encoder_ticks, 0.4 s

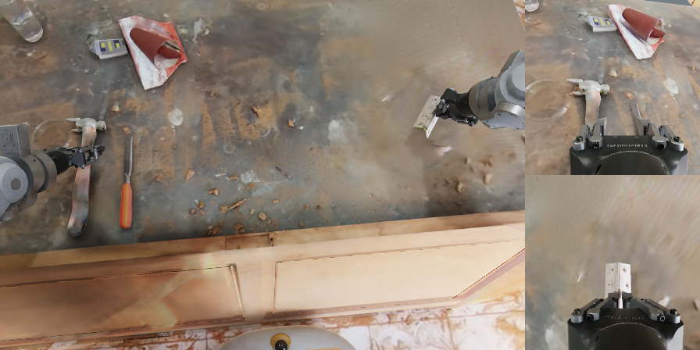R joints -6 26 -43 87 146 -24 54, 572 -387 87, 39 7 -92, -57 -76 -30, 7. L joints 15 -12 46 -90 -96 30 -3, 561 394 81, 58 -24 -78, -14 -97 19, 47. Camera 106 58 973, 37 -4 -93, -10 -100 0
1977,2344,1559,3039,3713,1779,2657,7,2216,1917,2575,1019,952,2393,2019,47

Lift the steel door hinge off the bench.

1925,2301,1586,3114,3685,1771,2533,0,2238,1937,2577,1015,935,2337,2135,48
